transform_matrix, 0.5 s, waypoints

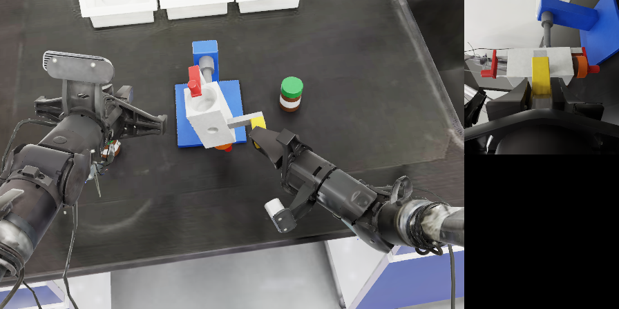R 445 -51 154, 76 63 -15, 2 -24 -97, 20. L 478 145 259, 83 -27 -48, 31 95 0, 6. Camera 13 50 819, 52 -7 -85, -14 -99 0
right matrix: 0.650 0.016 0.760 0.445 -0.735 -0.241 0.634 -0.051 0.193 -0.970 -0.145 0.154; gripper: 0.020
left matrix: -0.458 0.311 0.833 0.478 0.149 0.950 -0.273 0.145 -0.876 -0.001 -0.482 0.259; gripper: 0.006

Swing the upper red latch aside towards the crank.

right matrix: 0.659 -0.048 0.751 0.451 -0.734 -0.261 0.627 -0.052 0.166 -0.964 -0.207 0.145; gripper: 0.000
left matrix: -0.459 0.311 0.833 0.478 0.150 0.951 -0.272 0.145 -0.876 0.000 -0.483 0.259
